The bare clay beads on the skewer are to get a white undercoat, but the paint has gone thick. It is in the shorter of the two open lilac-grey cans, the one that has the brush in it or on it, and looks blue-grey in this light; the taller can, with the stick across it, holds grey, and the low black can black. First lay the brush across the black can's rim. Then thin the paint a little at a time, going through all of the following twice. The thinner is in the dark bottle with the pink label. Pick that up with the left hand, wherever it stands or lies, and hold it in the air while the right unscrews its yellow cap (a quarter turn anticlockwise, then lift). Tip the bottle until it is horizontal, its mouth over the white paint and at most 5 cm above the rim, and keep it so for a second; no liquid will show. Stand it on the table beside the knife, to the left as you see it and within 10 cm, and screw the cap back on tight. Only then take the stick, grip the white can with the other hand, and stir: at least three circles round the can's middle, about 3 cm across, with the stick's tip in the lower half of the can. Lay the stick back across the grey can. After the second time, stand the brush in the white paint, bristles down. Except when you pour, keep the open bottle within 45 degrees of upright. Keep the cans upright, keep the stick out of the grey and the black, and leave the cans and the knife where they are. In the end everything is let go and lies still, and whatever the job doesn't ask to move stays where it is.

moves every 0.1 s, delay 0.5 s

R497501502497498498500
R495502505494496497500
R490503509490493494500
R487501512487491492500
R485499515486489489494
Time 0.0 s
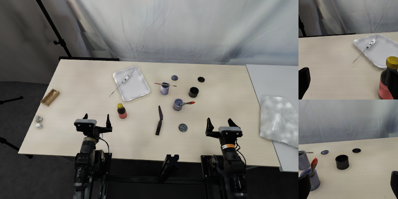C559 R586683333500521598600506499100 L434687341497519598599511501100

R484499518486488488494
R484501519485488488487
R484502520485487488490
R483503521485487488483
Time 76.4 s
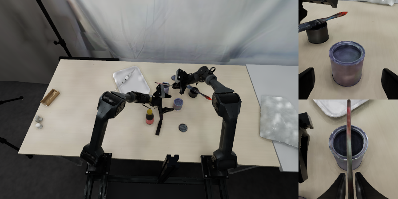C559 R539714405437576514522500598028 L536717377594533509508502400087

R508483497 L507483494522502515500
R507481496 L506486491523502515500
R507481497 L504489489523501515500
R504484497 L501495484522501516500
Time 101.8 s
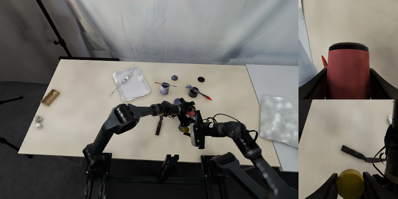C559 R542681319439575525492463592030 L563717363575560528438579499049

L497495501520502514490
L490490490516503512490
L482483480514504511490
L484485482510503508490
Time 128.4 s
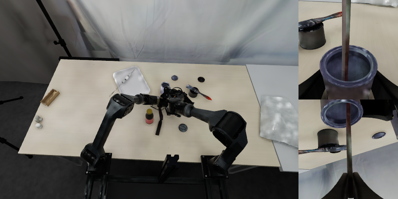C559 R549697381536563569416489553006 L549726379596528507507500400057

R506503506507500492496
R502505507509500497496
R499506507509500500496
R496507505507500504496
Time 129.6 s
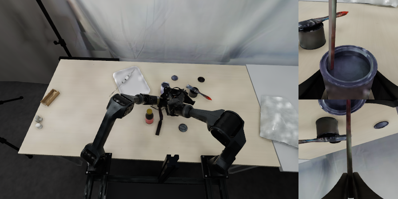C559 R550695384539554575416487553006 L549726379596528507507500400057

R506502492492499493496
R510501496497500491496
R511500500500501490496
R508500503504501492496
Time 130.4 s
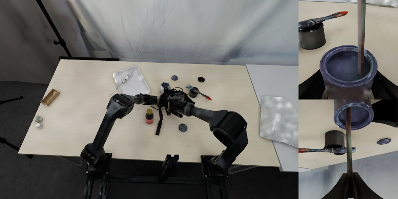C559 R551696380540563567415498553006 L549726379596528507507500400057

R493508503505500507496
R490510500501499509496
R489511497497498510496
R490511493493497508496
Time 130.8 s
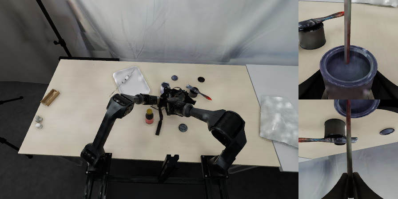C559 R552694382543554572415496553006 L549726379596528507507500400057

R493510490490498507496
R498508489488499503496
R500505489488499500496
R503503491490499496496
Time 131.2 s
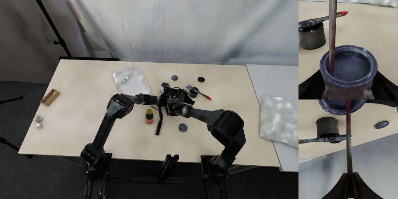C559 R550695384539554575416487553006 L549726379596528507507500400057

R506502493492499493496
R510501497496500490496
R511501500500500490496
R509501503504501491496
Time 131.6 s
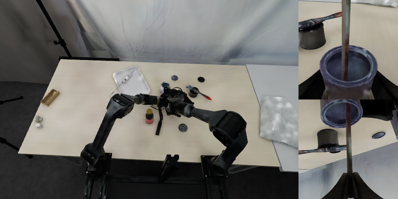C559 R549697381536563569416489553006 L549726379596528507507500400057

R506503506507500492496
R503506506508500496496
R500507507509500499496
R496507505507500504496
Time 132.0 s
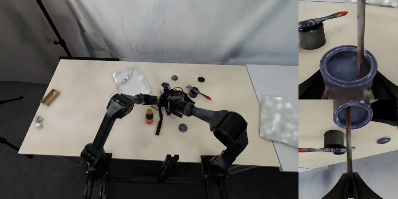C559 R551696380540563567415497553006 L549726379596528507507500400057

R493508504505500507496
R490510500500499509496
R489511497497498510496
R491511493493498508496
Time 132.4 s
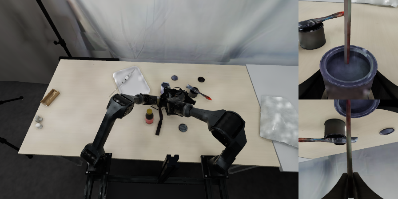C559 R552694382543554572415496553006 L549726379596528507507500400057

R493510490490499507496
R498508489488499503496
R500505489488499500496
R503503491490499496496
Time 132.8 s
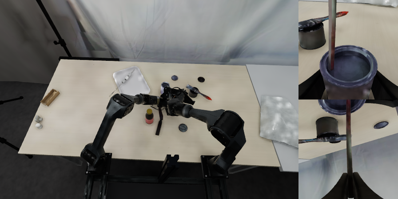C559 R550695384539554575416488553006 L549726379596528507507500400057

R506502493492499493496
R508497498499500493496
R508493503504501494496
R503481505506501498496
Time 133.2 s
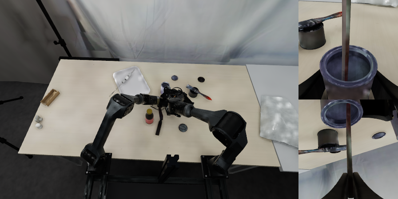C559 R549697381536563569416489553006 L549726379596528507507500400057

R500471504506500501496
R498462501503500502496
R498457500
R499472498
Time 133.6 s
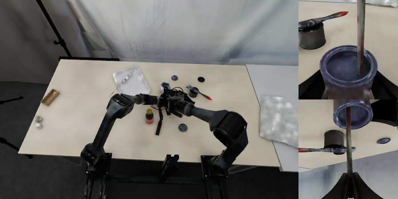C559 R550695380539563567415496553006 L549726379596528507507500400057

R500488497
R501500497
R500502498
R500502498
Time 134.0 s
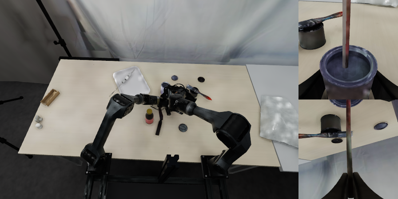C559 R550684382539558571416492553006 L549726379596528507507500400057

hold
hold
hold
R503498504500502503496 L500500500500500500532
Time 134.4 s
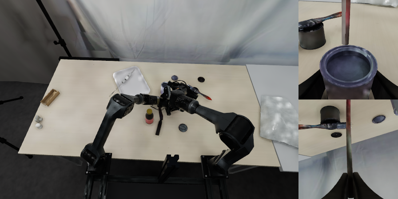C559 R550681382539559570415493553006 L549726379596528507507500400057

R506496509500504506496 L500500500500500500532
R511494517499508512496 L500499500500500500527
R513494523499510516496 L501497501501500500508
R512497526498511520496 L492491501
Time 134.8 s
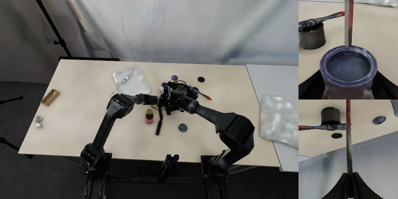C559 R550681381539559570416493553006 L549726379596528507507500400057

R510502526496511521496 L483486500
R507507526495510521496 L476476498
R506510525494510521496 L472466499503501499500
R504512523493510521496 L476458499504501498500
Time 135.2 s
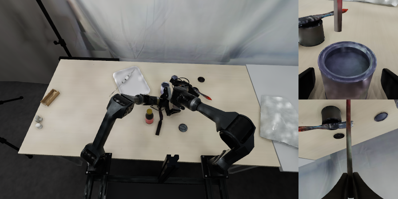C559 R555678385540564566422485561006 L548727379596529507507499400087

R502514522493511522496 L479456498503501498500
R500516520493511522496 L483456497
R499517519492511522496 L485457497
R497518517491510521496 L487459497
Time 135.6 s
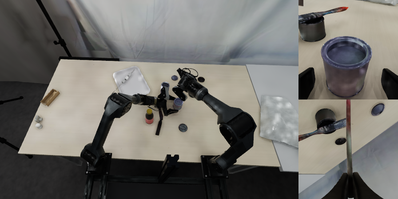C559 R559678392533574559437471572006 L542724378595530507508498400087

R496519515491510521496 L488461497
R494521513490510521496 L487463497
R493522512489511521496 L487465497
R491522510489510522496 L486468497
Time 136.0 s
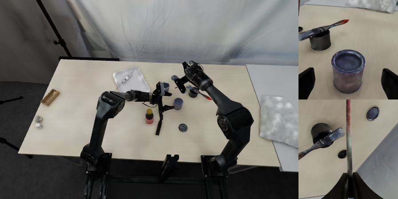C559 R561681398520585549455463582006 L535711378595529508508499400087

R490523509489510522496 L485470497
R487523507489510522496 L484473496
R485523507489510521496 L483475496
R483524506488509521496 L483478496
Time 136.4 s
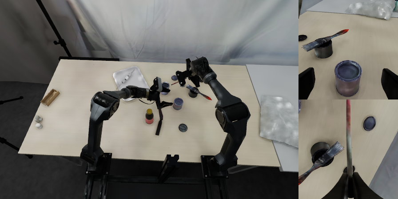C559 R560686403505592539474463589006 L531701378595529508508499400087

R482524505488509522496 L483481496
R479525503487510522496 L483484497
R477525502487510522496 L484486497
R474526500488509521496 L485487497
